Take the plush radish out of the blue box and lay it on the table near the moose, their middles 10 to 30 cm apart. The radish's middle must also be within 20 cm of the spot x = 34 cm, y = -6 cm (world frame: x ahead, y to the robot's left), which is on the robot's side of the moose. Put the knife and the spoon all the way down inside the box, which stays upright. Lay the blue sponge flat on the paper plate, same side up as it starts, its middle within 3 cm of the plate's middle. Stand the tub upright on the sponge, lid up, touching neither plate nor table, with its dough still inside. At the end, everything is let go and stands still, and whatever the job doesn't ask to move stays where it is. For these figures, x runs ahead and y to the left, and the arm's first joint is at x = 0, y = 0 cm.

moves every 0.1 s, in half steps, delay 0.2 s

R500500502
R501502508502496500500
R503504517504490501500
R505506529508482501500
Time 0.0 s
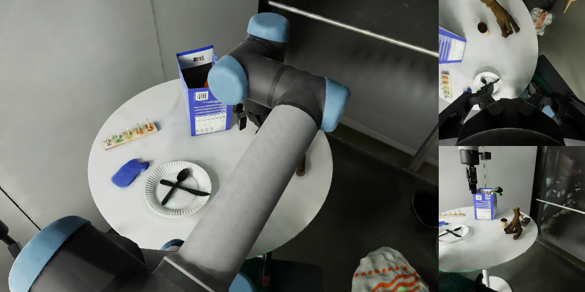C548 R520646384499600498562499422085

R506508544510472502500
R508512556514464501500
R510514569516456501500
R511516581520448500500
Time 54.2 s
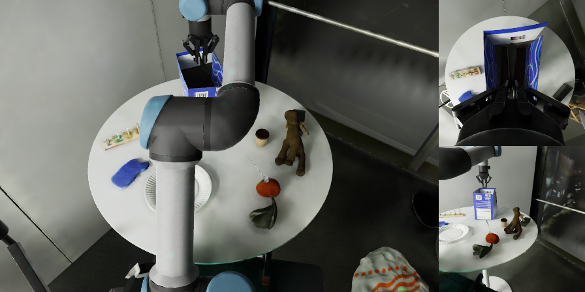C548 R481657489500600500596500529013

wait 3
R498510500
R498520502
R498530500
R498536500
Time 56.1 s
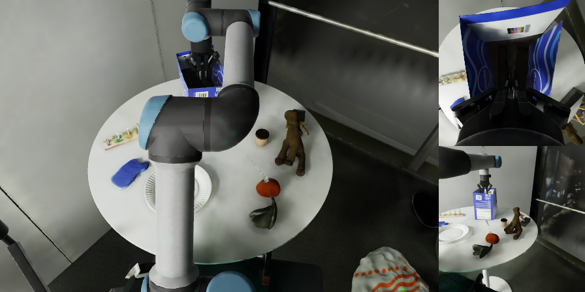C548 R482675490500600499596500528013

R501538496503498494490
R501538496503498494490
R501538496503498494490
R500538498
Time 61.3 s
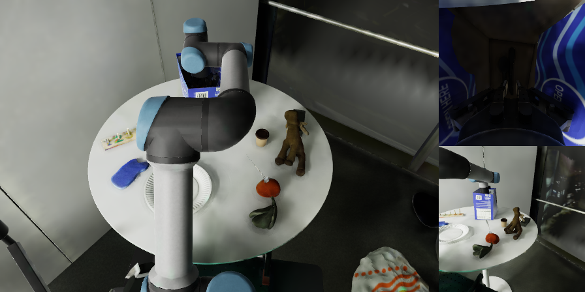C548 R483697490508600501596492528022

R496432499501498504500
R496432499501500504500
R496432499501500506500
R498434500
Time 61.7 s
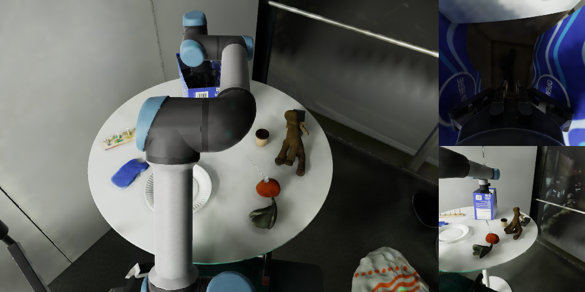C548 R482691490506600501596494529022

R500446500
R500458500
R502468500
R502474500
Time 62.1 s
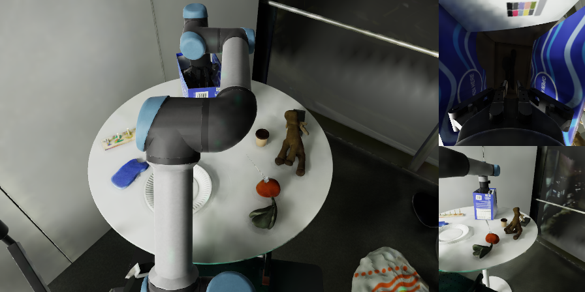C548 R482686490504600500596496528022

R502480502
R502486502
R502494500
hold
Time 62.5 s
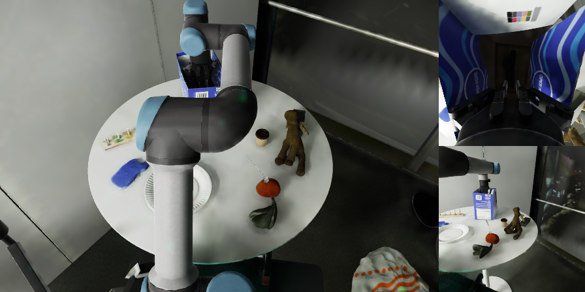C548 R482683490504600501596496528022

hold
R500506500
R500508500
R500506500
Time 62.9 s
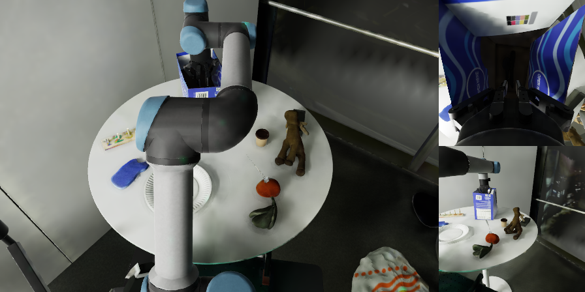C548 R482682490504600502596496528022

R500506500
R500506500
R500506500
R500504500
hold
R498478491498504500500
R491412470500516502500
R482328434500530502500
R474252398502542502500
R476280408502536502500
R473272391502538502500
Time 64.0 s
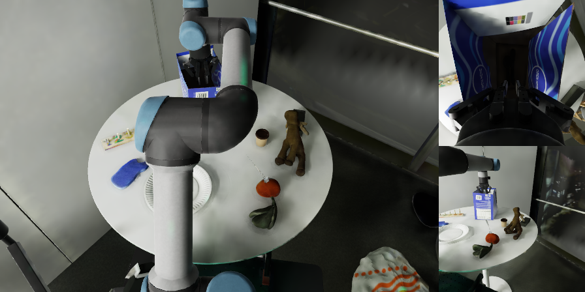C548 R481671486504600500598496521022

R477312402502530502500
R482360423502522500500
R488406447502514500500
R489442470502508500500
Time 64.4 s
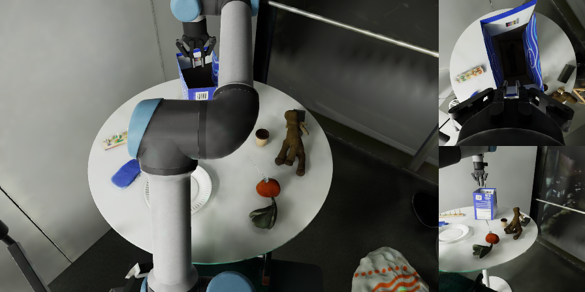C548 R479647474503600500600497506022

R493466482
R494478491
R495484493
R497486495
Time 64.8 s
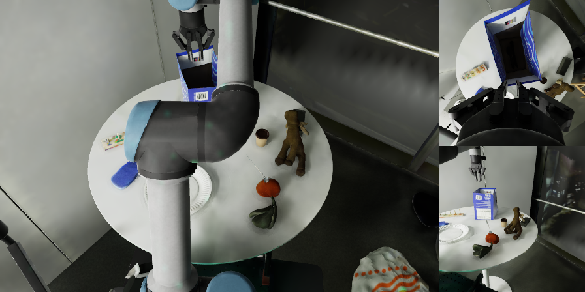C548 R478641471503600500600497503022

R496490497
R498494500
hold
hold
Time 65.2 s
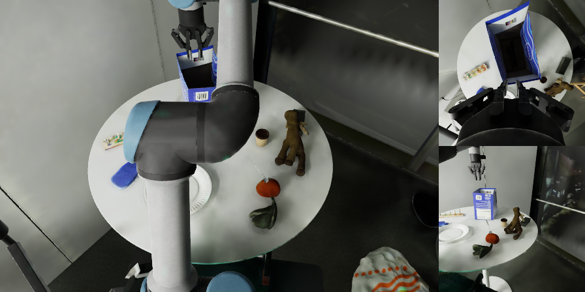C548 R478639470503600500600497503022

R500504502
R502504502
R502504502
R502504502
R502504502
R502504502
R502504502
R494510501
R474526497500506500500
R445550490502512500500
R408582479502522502500
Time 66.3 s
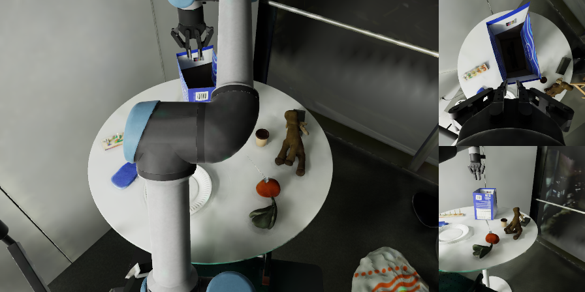C548 R477640470503600501600497503022

R373612460502530502500
R341640438502538502500
R319664411502544502500
R354632422502534502500
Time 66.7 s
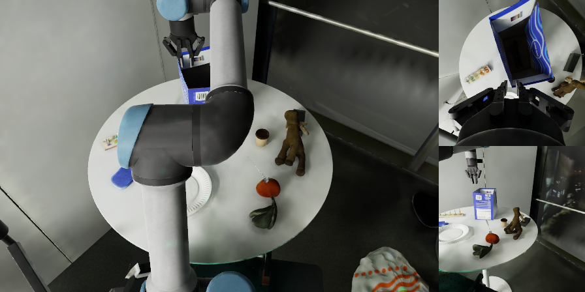C548 R466651468503600501600498493022

R348646399502538502500
R345658373500540502500
R378626392500532502500
R372640366500536502500
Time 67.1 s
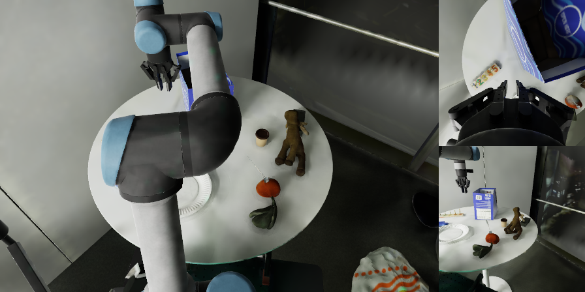C548 R447669458502600501597498478022

R376648345500538502500
R377658320500542502500
R405624352500534502500
R419618347500532502500
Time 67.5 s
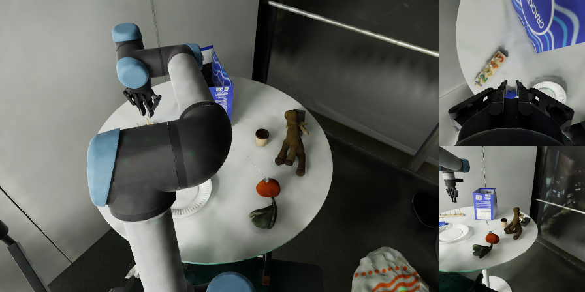C548 R431687442501600500593499463022

R434606353500530502500
R446594364500526502500
R458574386500522502500
R474550420500514502500
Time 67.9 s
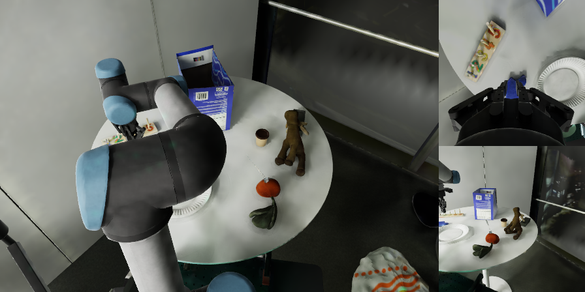C548 R421702425501600499587499451022

R485528450500508500500
R493512472
R497504485
R498500491
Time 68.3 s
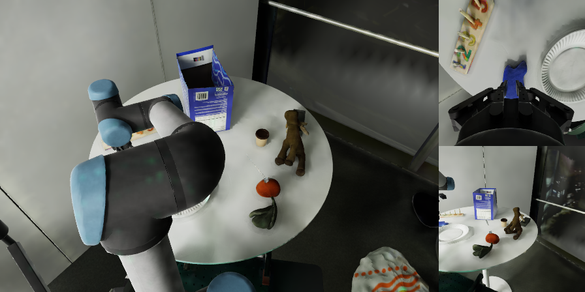C548 R418708416500600499584499446022

R499498494
R499498496
R501498496
hold
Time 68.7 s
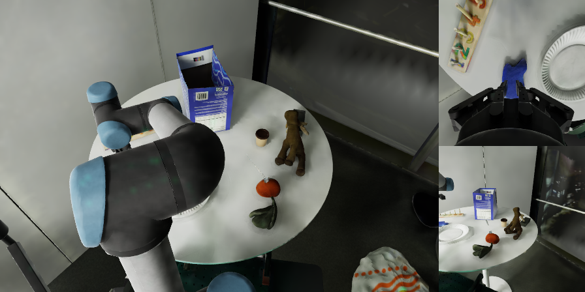C548 R418708415500600499584499446022

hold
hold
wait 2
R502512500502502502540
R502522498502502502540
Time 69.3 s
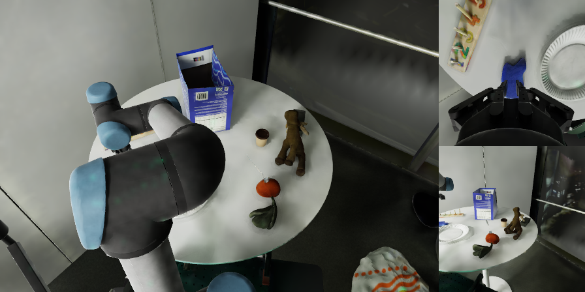C548 R418708414500600499584499446022

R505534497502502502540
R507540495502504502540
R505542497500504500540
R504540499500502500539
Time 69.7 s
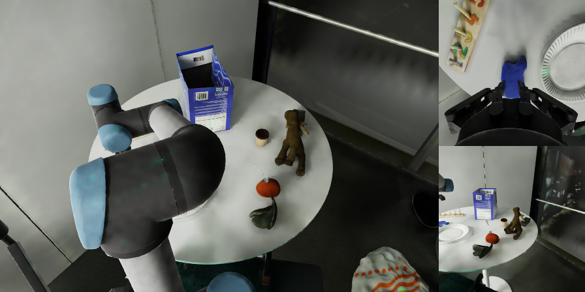C548 R418710414500600501584501445045

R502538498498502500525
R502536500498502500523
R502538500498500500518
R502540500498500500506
